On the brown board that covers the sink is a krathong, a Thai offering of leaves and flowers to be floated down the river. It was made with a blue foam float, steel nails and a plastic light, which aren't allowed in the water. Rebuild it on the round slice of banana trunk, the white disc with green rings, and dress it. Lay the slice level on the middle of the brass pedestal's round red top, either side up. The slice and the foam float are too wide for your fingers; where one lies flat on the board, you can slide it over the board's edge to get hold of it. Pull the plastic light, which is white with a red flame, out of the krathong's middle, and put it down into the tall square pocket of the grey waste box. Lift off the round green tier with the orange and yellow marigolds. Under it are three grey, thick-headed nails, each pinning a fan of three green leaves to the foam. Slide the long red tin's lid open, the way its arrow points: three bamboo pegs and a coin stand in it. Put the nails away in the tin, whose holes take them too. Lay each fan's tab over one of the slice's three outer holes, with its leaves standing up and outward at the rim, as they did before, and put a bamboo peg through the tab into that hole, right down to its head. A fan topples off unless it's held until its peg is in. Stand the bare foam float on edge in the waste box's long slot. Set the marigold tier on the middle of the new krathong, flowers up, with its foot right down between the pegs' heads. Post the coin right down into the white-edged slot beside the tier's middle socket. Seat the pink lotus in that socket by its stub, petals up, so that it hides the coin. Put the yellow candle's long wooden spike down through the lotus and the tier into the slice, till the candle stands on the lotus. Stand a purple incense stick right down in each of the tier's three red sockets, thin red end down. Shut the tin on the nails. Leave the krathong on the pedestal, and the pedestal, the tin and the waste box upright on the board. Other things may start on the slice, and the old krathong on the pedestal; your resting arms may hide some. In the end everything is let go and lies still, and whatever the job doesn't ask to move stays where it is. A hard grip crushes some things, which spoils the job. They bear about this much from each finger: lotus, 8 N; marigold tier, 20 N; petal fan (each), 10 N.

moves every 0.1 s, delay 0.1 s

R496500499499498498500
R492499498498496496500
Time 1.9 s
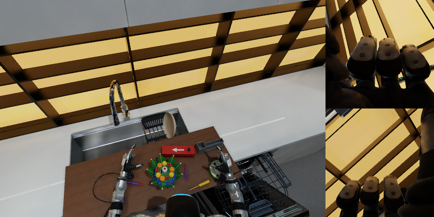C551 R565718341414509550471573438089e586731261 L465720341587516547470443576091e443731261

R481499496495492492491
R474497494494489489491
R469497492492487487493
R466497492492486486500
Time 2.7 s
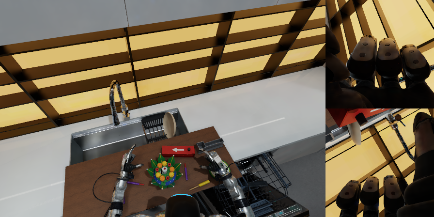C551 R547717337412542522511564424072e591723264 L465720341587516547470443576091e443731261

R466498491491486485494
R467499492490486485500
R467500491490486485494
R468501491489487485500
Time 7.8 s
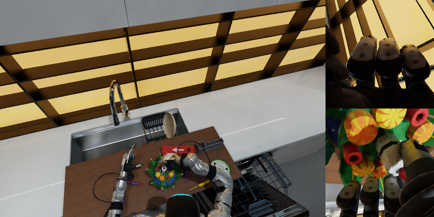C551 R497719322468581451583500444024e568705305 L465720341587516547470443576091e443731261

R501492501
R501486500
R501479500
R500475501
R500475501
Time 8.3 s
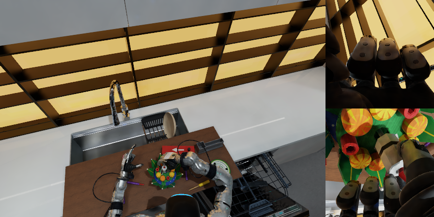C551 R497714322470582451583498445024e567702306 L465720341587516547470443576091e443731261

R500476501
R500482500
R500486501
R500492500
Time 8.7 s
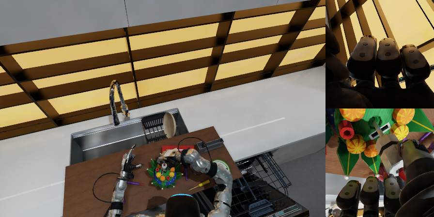C551 R497708322469582451583498444024e566698306 L465720341587516547470443576091e443731261

R500494500
R500496500
R500496500
R499496500
R499496500
R500497501
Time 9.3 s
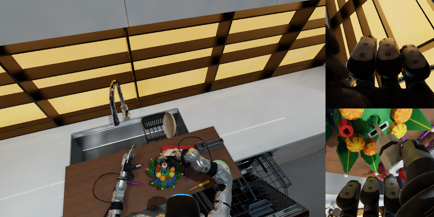C551 R497707322469582451583498444024e566698306 L465720341587516547470443576091e443731261

hold
hold
hold
hold
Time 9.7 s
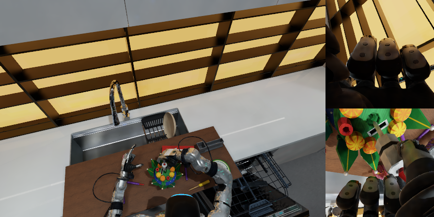C551 R497706322469581451583499444024e566697306 L465720341587516547470443576091e443731261

R500491500
R500483500
R504471503499502500490
R507465506498504500490
R518477514498510500490
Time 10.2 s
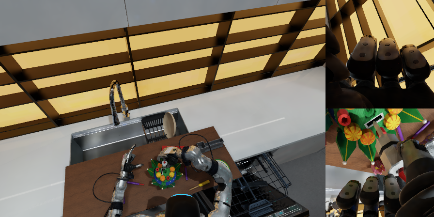C551 R497699322469582452583499444024e565693306 L465720341587516547470443576091e443731261

R527492522497515500490
R522501518498512500490
R521507517498511499490
R525512521498514499490
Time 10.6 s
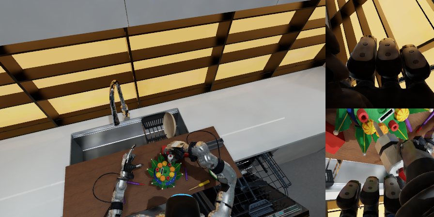C551 R505694328462581455575498434024e569690305 L465720341587516547470443576091e443731261

R530515525498516499490
R530515525499516499490
R529514524499516499490
R529514524500516499490
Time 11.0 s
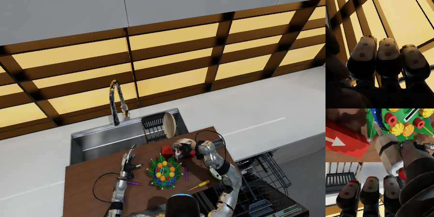C551 R515699336455580460561495421024e574693302 L465720341587516547470443576091e443731261

R530514525499517499490
R531515526499517499490
R531514526499517499490
R532515526499517499490
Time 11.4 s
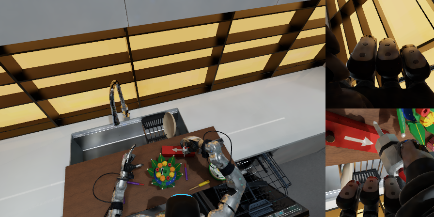C551 R525703344448579468545494411024e578695300 L465720341587516547470443576091e443731261

R532516526499517498490
R532516525499516498490
R532517525499517498490
R533517526498517498490
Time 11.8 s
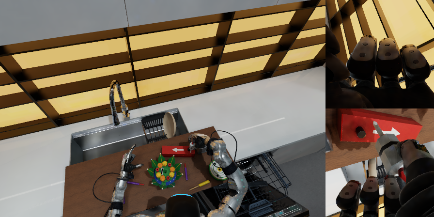C551 R536707353443579478527493404024e580696298 L465720341587516547470443576091e443731261

R533517525498517497490
R531516522498515497490
R525515518499512498490
R520514515499510498490
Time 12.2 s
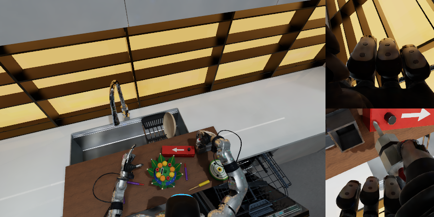C551 R547711361440579488508491401024e580697298 L465720341587516547470443576091e443731261

R516512512499508498490
R513510509499506497490
R510508507499505497490
R508507505499504498490
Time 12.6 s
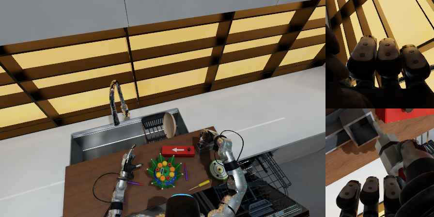C551 R552714365439579493499490400024e580698299 L465720341587516547470443576091e443731261

R507506505499503498490
R507505506500503498490
R507505506500503497490
R507505505500503497490
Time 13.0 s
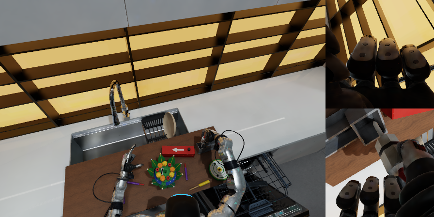C551 R554716367439579495494489401024e579698299 L465720341587516547470443576091e443731261

R505504503500502497490
R502503502
R500502501
R500502500
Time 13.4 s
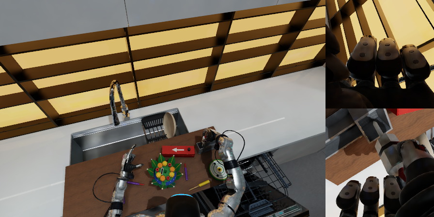C551 R556716368439579496492489401024e579698300 L465720341587516547470443576091e443731261

hold
hold
hold
hold
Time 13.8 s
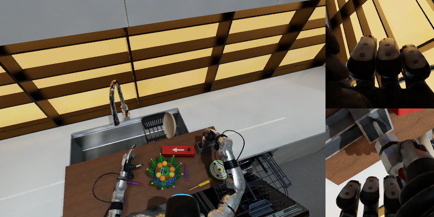C551 R556717368440580496492489401024e578698300 L465720341587516547470443576091e443731261

hold
hold
hold
R498499502
R496498503
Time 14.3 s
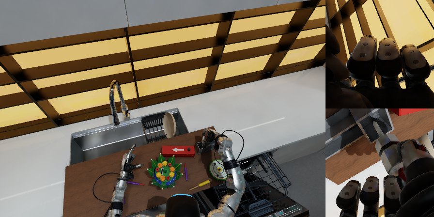C551 R556717368441581496492489401024e578698300 L465720341587516547470443576091e443731261

R497499502
hold
R501504500
R500507500
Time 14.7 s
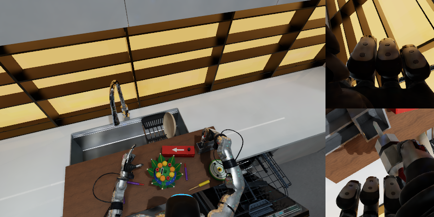C551 R555716368441581496492490401024e578698300 L465720341587516547470443576091e443731261

R500513500
R500518499
R499520499
R498520500
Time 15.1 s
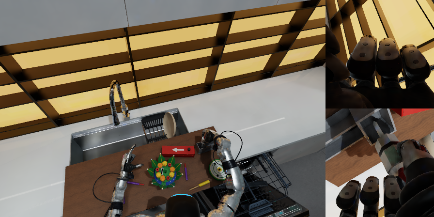C551 R555720368442581497491490401024e578699300 L465720341587516547470443576091e443731261

R498513500
R498511500
R498511500
R498512499
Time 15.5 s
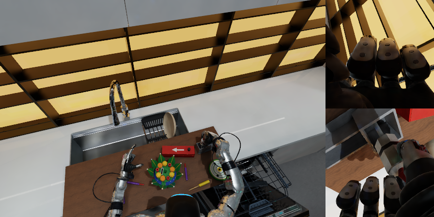C551 R555725368442581497491490401024e578702299 L465720341587516547470443576091e443731261

R498508499
R498507499
R498507500
R498509499
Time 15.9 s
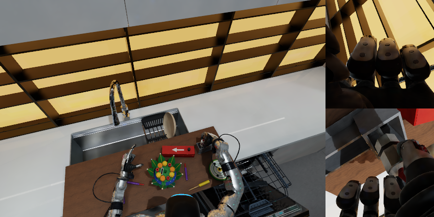C551 R555728368442581497491490401024e579704299 L465720341587516547470443576091e443731261

R499508499
R500507499
R498506500
R498505500
